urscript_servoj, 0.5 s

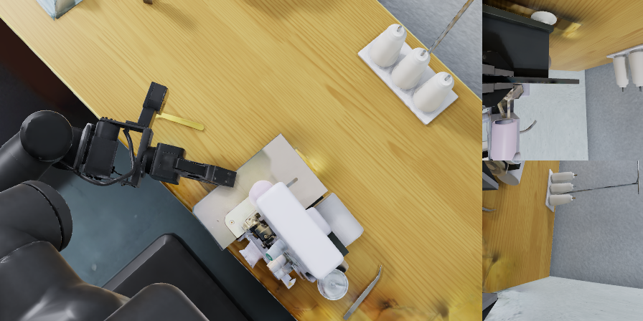R joints 69 -9 -7 -149 -8 2 4, 252 -226 169, 95 15 -28, 16 -99 2, 107. L joints 37 22 22 -118 99 61 -17, 265 168 117, 57 -82 -8, 0 -10 99, 9. Camera 165 18 1053, 15 16 -98, 74 -67 0
servoj([1.2004, -0.1542, -0.1145, -2.6068, -0.1323, 0.0378, 0.0782]) # right
rq_move(0) # right
servoj([0.6413, 0.3783, 0.3901, -2.0525, 1.7308, 1.0639, -0.2909]) # left
rq_move(234) # left

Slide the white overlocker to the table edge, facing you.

servoj([0.6417, 0.3854, 0.3937, -2.1095, 1.7858, 1.0554, -0.2695]) # left
rq_move(255) # left
